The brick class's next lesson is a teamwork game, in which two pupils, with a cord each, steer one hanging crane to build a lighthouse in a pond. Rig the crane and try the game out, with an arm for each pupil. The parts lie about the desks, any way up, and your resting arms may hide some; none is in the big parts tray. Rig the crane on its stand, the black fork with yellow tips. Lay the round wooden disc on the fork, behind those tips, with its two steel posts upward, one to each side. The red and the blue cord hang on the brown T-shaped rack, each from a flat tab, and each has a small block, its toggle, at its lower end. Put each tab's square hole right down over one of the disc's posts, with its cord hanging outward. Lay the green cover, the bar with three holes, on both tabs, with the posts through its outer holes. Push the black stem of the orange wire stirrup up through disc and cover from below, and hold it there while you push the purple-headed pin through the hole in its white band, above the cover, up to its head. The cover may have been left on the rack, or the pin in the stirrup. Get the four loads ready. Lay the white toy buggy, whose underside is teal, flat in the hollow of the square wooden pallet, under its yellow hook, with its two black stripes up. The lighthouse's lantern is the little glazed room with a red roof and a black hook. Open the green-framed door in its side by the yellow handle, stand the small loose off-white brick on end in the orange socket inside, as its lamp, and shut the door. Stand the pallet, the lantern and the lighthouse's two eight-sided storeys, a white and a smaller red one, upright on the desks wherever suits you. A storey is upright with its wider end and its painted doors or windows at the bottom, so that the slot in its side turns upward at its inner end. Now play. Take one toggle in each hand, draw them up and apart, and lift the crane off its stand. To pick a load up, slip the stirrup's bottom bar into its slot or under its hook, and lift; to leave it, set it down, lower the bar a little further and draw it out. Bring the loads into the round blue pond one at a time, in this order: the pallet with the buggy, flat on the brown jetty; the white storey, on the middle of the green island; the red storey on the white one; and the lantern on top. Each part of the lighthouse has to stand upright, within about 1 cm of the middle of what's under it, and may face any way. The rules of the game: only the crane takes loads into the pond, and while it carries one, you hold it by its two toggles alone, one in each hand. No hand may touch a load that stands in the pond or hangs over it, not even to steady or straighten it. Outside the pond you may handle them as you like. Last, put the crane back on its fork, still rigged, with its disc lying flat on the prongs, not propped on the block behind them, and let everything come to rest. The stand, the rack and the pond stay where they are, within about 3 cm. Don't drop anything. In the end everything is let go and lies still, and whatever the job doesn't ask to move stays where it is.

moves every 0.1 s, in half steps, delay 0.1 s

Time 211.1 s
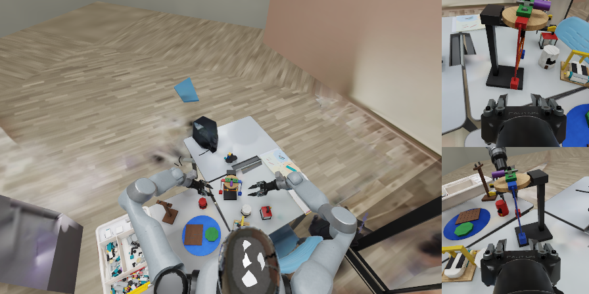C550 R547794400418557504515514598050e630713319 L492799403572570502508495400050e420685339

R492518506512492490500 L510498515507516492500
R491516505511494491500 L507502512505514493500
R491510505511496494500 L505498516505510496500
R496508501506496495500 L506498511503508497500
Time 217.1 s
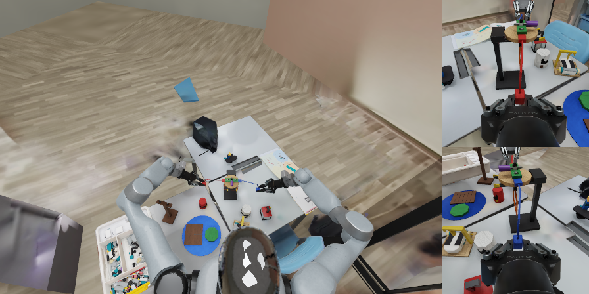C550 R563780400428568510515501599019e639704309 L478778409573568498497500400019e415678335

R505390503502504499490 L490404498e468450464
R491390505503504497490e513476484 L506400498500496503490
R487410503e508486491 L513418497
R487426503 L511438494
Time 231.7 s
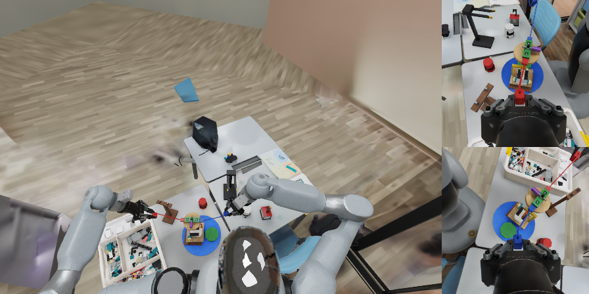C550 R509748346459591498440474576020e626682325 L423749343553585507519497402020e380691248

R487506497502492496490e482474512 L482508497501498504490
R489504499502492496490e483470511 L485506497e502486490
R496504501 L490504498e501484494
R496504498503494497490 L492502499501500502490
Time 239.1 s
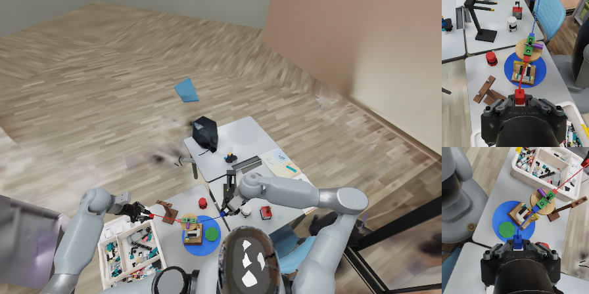C550 R505750346462593499431473567020e621676329 L419752343549586510520500402020e381689246

R499512493500502500490 L500514503500504500490
R499514496e499490498 L498514501
R500514497500502500490e499486498 L498514501
R502512499 L498516501
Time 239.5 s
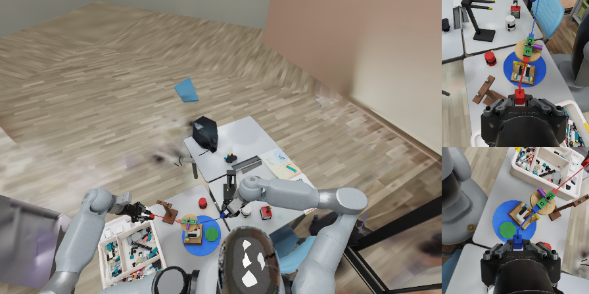C550 R505753345462593499432473568020e621676329 L419755344549586509519500402020e381689247

R500512497 L498516501
R500514500 L500516500
R501516502 L500516497
R501518507500498500490 L501518494500498500490
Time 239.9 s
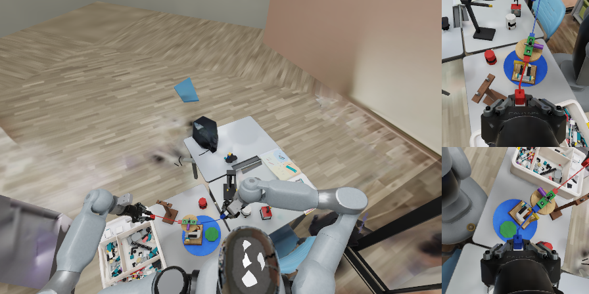C550 R505755345462593499432473568020e621676329 L419757344549586509519500402020e381689246

R500520510500494500490 L502520493500496500490
R501518507e493494503 L504518486499496498490
R500516503499496498490e494492502 L505516481499496498490
R499508493 L503512475
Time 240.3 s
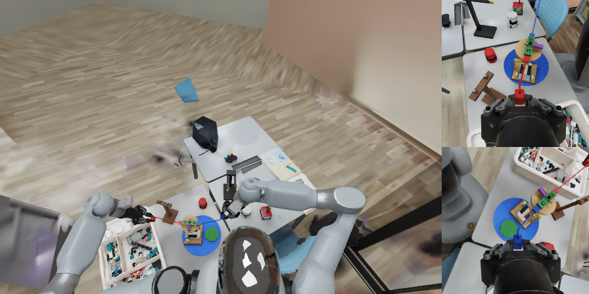C550 R506759346463593497430474566020e621676329 L419761342549586511522500402020e381689244

R499504486 L503508472
R499504483501498502490 L504504476
R500502484 L505502481
R501500486 L505502483
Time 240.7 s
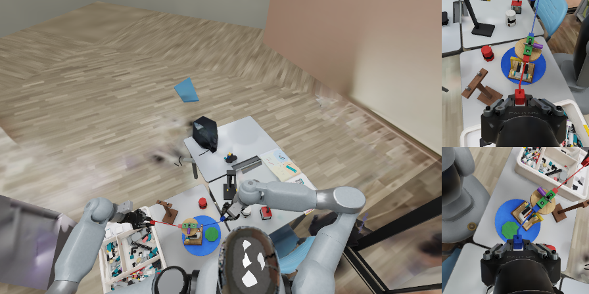C550 R505760343462593497429473565020e621676329 L419761338549586511522500403020e382688240

R499500486 L503502485
R500500487 L501502486
R500500490 L503500487
R498498491e497486500 L503500487
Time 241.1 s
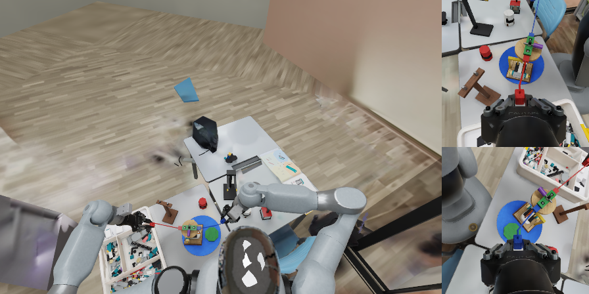C550 R506760341462593497429473565020e621676328 L419761335549586511523500403020e383688237

R498498491e496482498 L503502487
R501498494 L502502490
L502502493
L502500496
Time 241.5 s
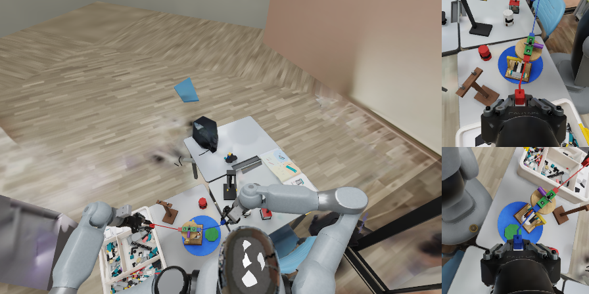C550 R506760339462593497429473565020e621674328 L419761334549586512523500403020e384687236

L503500497
L503502497
L503502497
L502500496
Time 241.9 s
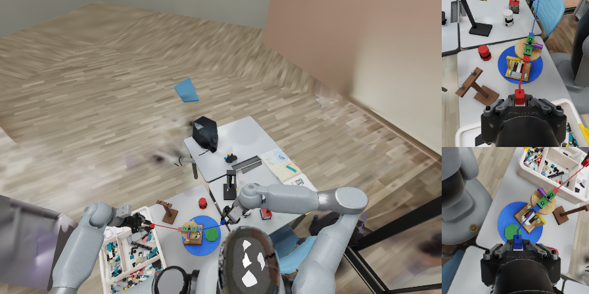C550 R506760339462593497429473565020e621674328 L419761334549586511523500403020e384687236

L503500497
L503502497
L503502497
L503500497
L503500497
L503502497
L503500497
R504502499497502500490 L507500497
R510502497496504501490 L512502496500502500490
R523502494494508502490 L523500494500506500490
R531502488493510503490 L532500492500508500490
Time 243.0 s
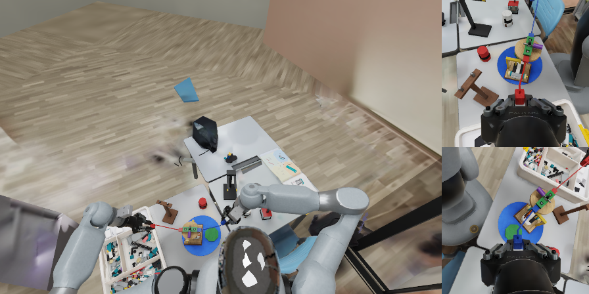C550 R509760338461592496432474569020e626675324 L422762333549586510520500402020e384687236

R545504482493510503490 L544500490500508500490
R553504480493512503490 L552500491500508500490
R562504481491512505490 L563500495500510500490
R569504483490512503490 L571500499500512500490
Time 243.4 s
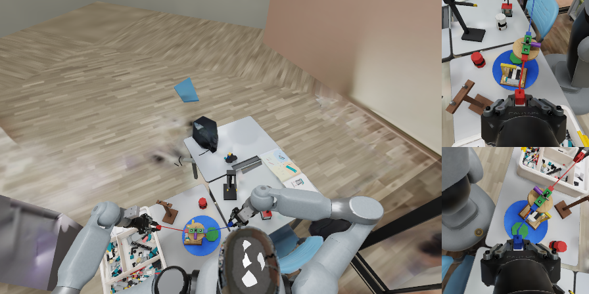C550 R518760336458591495438476575020e634677316 L430762333550586508516500401020e383688238

R548504489494508502490 L550500498500508500490
R546502496494508502490 L551500505500508500490
R561502499493512503490 L564500512500510500490e488516543
R553502506494512502490 L556498509499510498490
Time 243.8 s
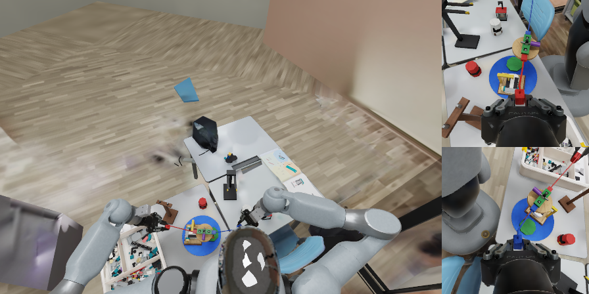C550 R531761334456589493445479581020e644680303 L443762334550587504509500400020e381689245

R548502512495510504490 L551500515499508498490
R558502520494510505490 L558500527500508500490
R552502522494512502490 L550498521500508500490
R547502526494512502490 L547498526500508500490
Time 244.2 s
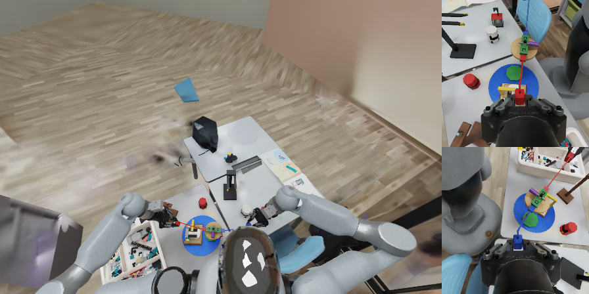C550 R540761337454588493451481585020e649682294 L452762338550587502505499400020e379691255

R552502532493510503490e515522467 L553500540502508499490
R551504534494512502490e511522473 L547498536502508499490
R546506535495512504490 L543500537500508500490
R550506537493512503490 L549502545500508500490
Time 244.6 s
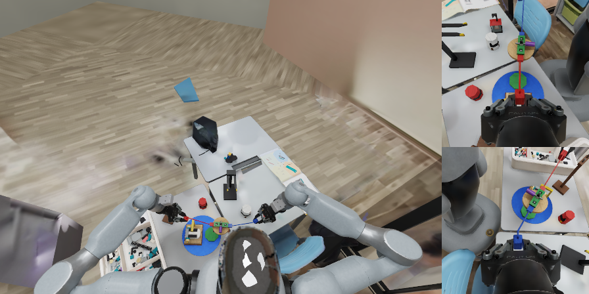C550 R549761342451587492456484589020e651685288 L462762346550587499499500400020e379691269

R549508538493512503490 L546502540500508500490
R551510534493512503490 L544506539500508500490
R556514531493512503490 L551508544500508500490
R551514531494512502490 L543508534500506500490
